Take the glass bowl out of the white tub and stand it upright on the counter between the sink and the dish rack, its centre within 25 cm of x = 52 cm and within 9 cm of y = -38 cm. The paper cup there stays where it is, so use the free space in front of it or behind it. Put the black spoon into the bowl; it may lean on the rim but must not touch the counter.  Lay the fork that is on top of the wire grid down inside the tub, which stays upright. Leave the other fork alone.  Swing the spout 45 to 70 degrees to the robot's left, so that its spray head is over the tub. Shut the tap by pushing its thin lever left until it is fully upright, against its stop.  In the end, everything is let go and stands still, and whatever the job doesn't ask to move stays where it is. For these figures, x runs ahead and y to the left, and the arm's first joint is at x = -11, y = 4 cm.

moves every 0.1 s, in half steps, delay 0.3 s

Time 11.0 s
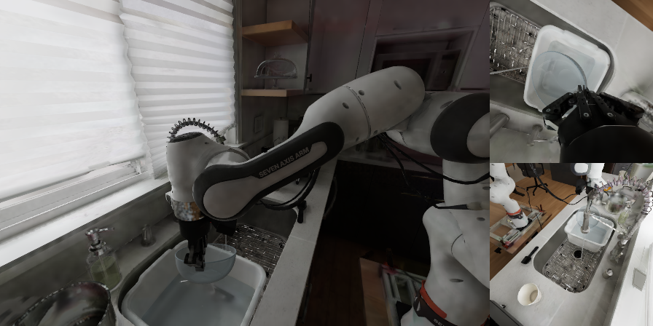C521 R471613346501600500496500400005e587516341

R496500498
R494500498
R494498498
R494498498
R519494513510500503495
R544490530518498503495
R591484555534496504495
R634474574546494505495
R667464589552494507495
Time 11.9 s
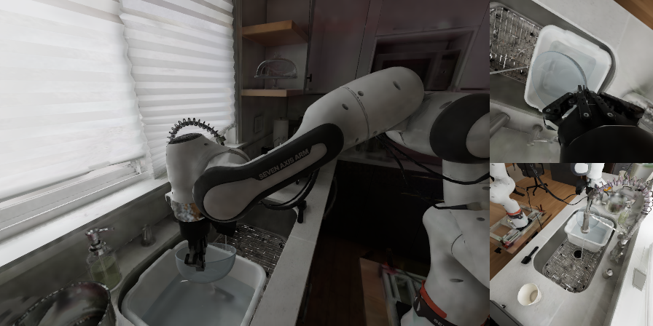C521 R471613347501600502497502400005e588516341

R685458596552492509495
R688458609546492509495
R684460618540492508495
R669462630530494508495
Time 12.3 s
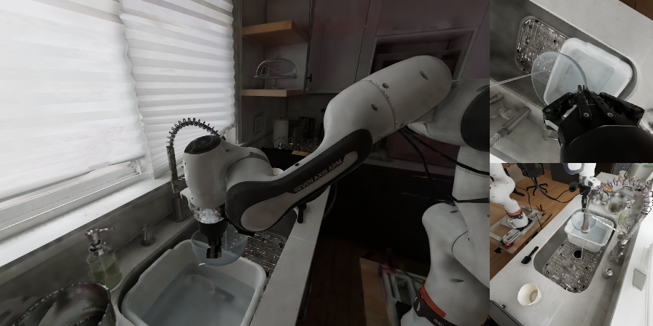C521 R486610361499596529502529404005e601509340

R655462639522494507495
R636462648514494507495
R620460653506492504495
R608458656502490504495
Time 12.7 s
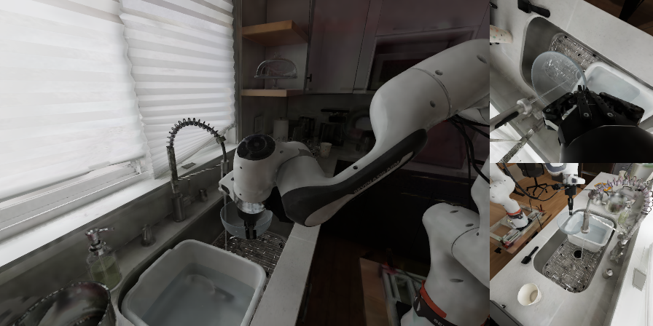C521 R505605378497589545505545411005e619504339

R600458656500488504495
R591458657500488502495
R586460655500488502495
R569462658500488502495
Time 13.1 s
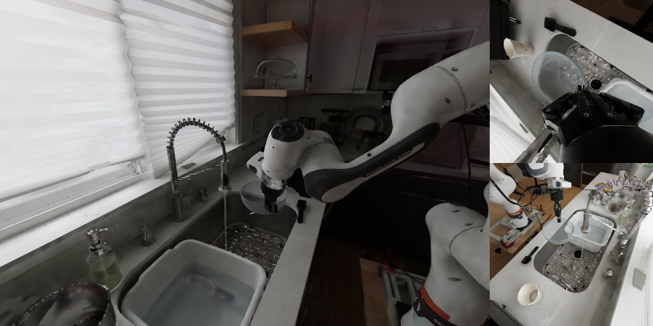C521 R523598406495587549505549413005e633503340

R553462663500488502495
R523462672500490502495
R494466678500492502495
R454478680498494502495
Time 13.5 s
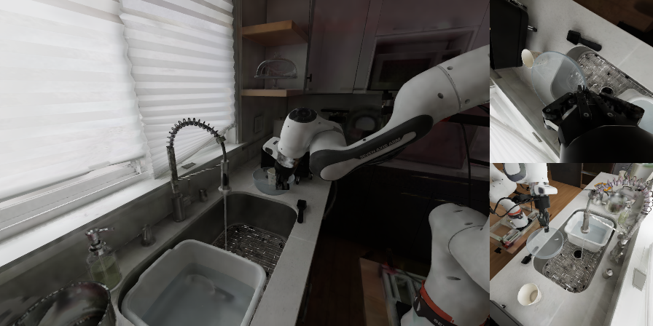C521 R534594428493587549508549413005e637503342

R424488682
R394496678
R374500677
R362508675
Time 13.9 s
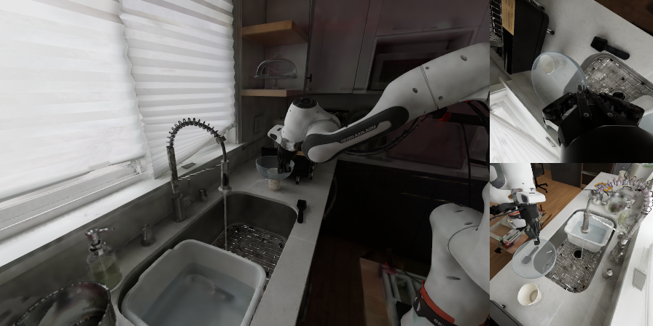C521 R537588452491587548510549413005e630504347

R360512675
R381544656
R401574633
R433606592
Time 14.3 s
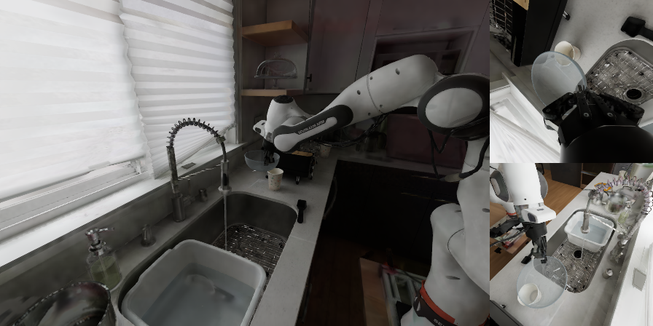C521 R519588477490587547510548413005e605511358

R457624562
R474620539
R485610525
R491588520502498506495
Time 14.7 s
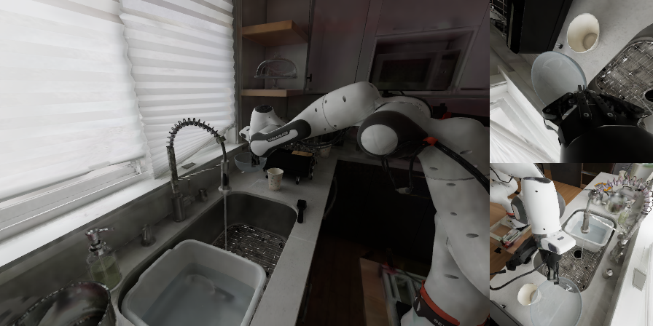C521 R509603491493587548512548413005e588524368

R495574516502500508495
R497556512500500508495
R499544510499502510495
R502524508499502510495
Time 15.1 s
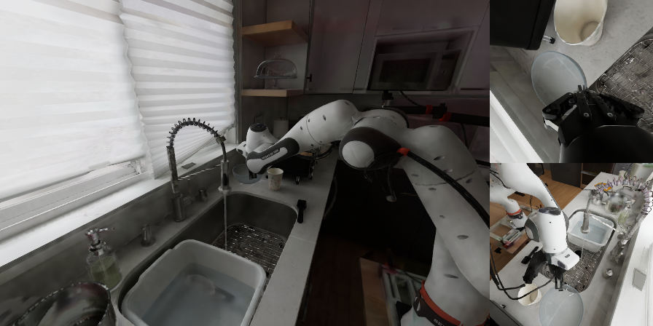C521 R507618493493587548514549414005e582530372

R502508508499504510495
R506508502498504508495
R506508502498504508495
R506508502498504508495
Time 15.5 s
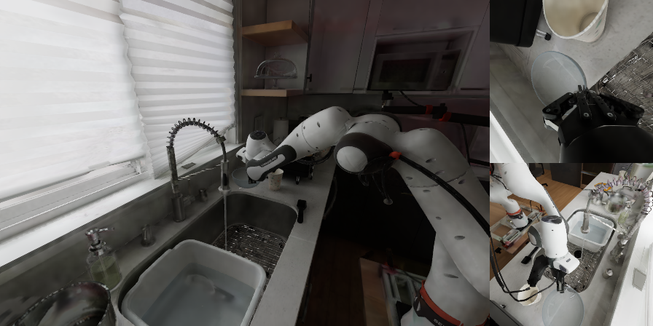C521 R506624494492587549515550414005e580533374

R506508502498504508495
R506508502498502506495
R506506500
R504508496
R504508494
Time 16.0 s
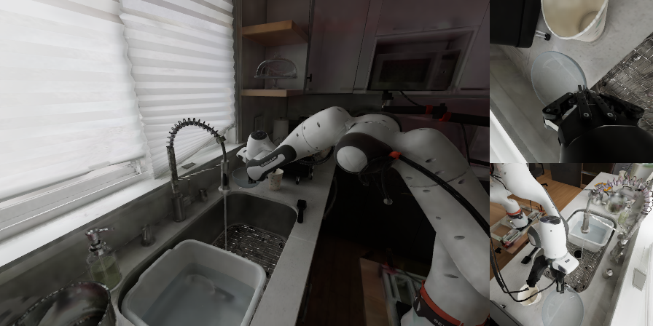C521 R506624495491587549512550414005e580533374

R504508492
R504508492
R504508492
R504506492498500500540
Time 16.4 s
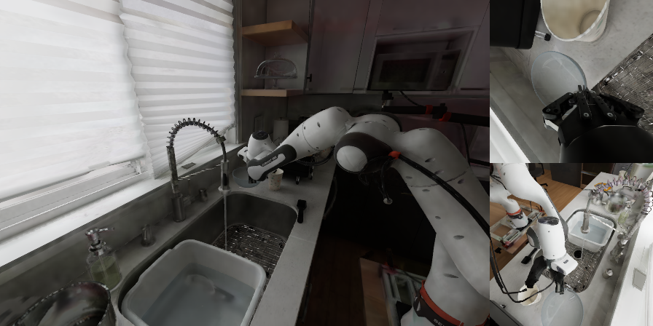C521 R506624495490586549511550414005e580533374

R505504490498500500540
R505502490498500498540
R500492494500500500535
R498484500500500500526
R498478502502500500518
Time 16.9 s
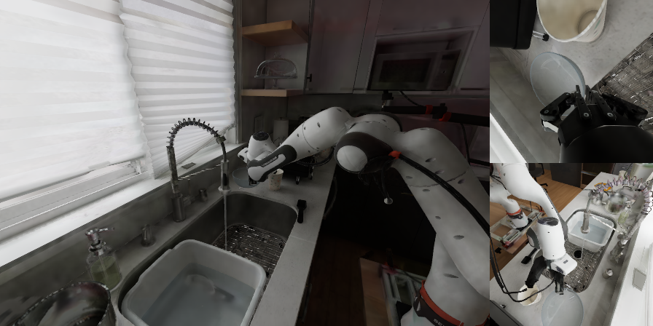C521 R507626494490587548511549414019e581533374

R498458492502500500509
R501440482
R521416455498514502500
R540402432494526504500
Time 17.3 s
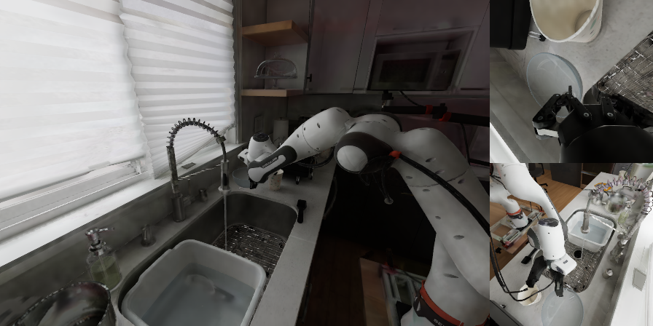C521 R507626494490587548511549413050e581532373

R569410418490550507500
R587426413487568511500
R601448413485582513500
R607464418483588513500
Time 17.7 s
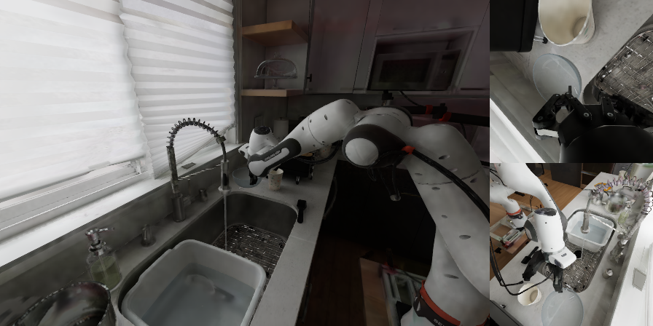C521 R509615487491588546502546411050e585526368

R606474424483590515500
R604478428485592515500
R602484430485592515500
R600488429485592515500
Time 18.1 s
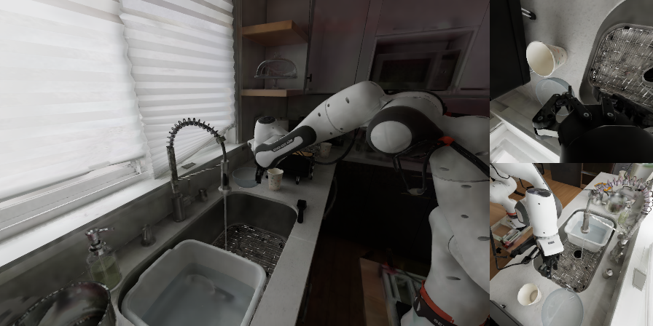C521 R520611476499592539468537413050e591518361

R598492431485592515500
R598496431487592513500
R596500431485592513500
R596504431485592515500
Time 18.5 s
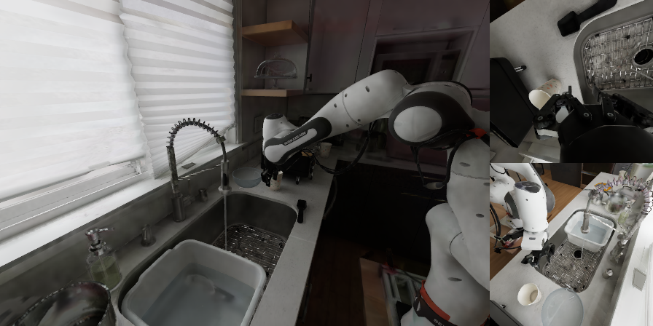C521 R535612464506596526426522436050e601512357

R594508433485594515500
R594512433485594517500
R590514433485592517500
R586516435485588517500
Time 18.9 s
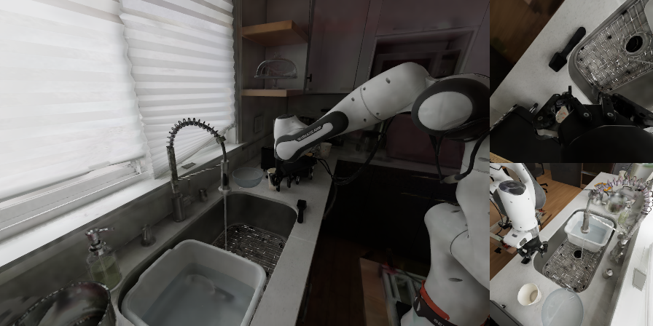C521 R548615454508599514404511473050e611508355

R569510448487574515500
R556504463491562514500
R533496484495542510500
R518490499500528506500
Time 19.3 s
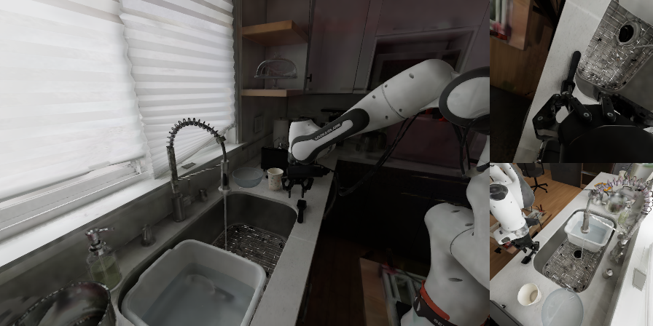C521 R559619444504600503400504508050e621505354

R507488510502518502500
R503488516504514500500
R503488520504512500500
R503488520504512500500
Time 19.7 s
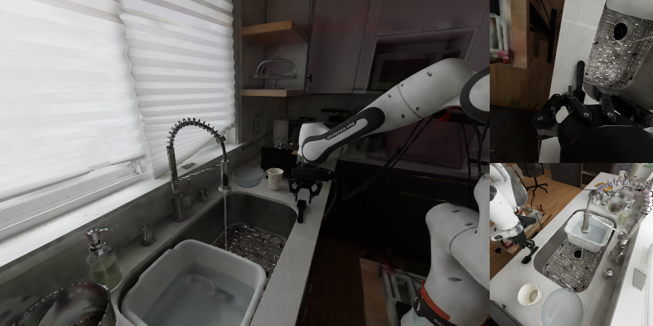C521 R565621438500600498403500525050e629504353

R505488518504508500500
R505490516504506498500
R503490512
R502494508
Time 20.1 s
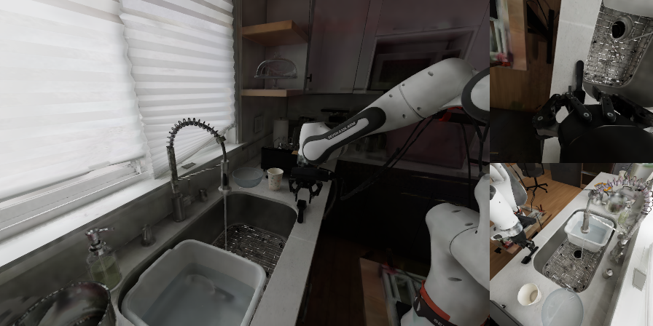C521 R565620439499600499404500529050e629504353

R502498504
hold
hold
hold
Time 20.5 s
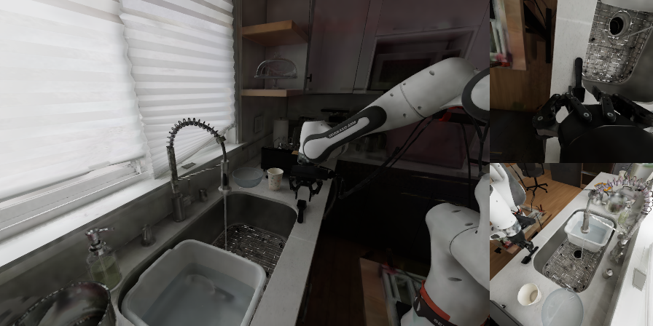C521 R565619441499600500405499531050e630504353

hold
hold
hold
R500530498
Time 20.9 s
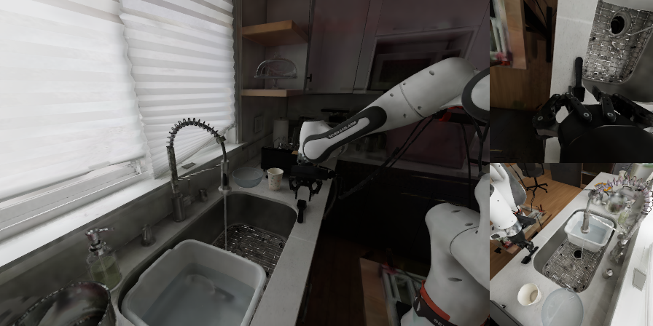C521 R565619441500600501405500531050e629504353

R498558496
R498584496
R494600500
R492594502
R494582506500496502500
R496556508
R495534510
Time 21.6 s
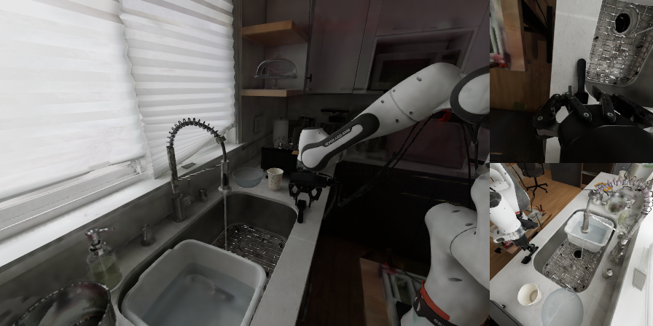C521 R565630439501600500405501532050e623505354

R496520508500496504500
R496512506500496506500
R496508506500498506500
R496508506500498506500
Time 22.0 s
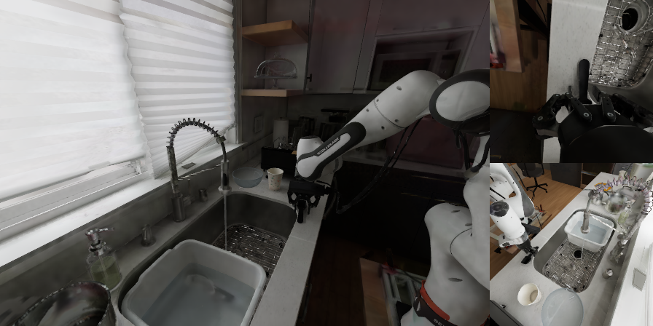C521 R565636440503600500405503531050e617506355

R498508506
R500508504
R502506502
R502504502
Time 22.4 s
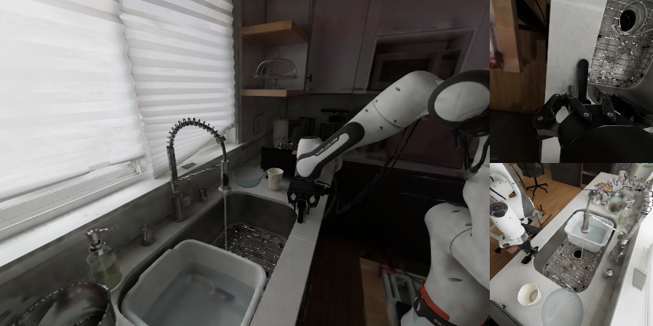C521 R564636440500600500405500530050e616506355

hold
hold
hold
hold
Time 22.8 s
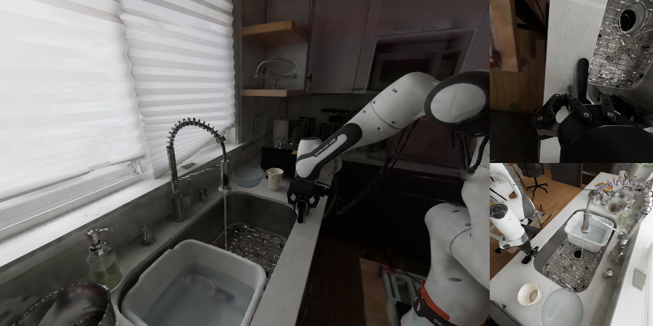C521 R564637441500600500405500530050e616506355

hold
hold
hold
hold
hold
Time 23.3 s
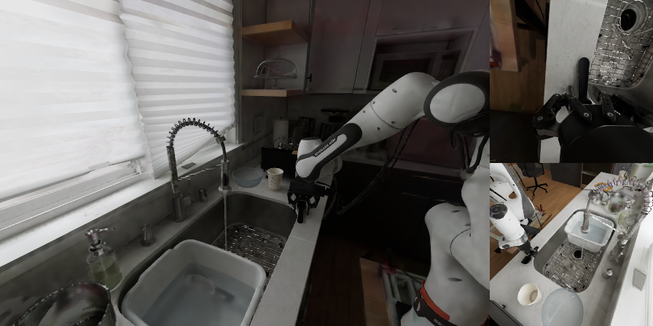C521 R565637441500600500405500530050e615506356

hold
R500498500500500500460
R500498500500500500460
R500498500500500500460
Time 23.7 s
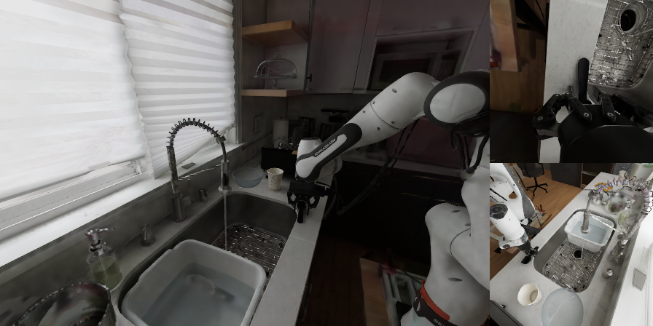C521 R564637441500600500405500530050e615506356

R500498500500500500462
R502498498500500500471
R502500496500500500479
R502500496500500500479
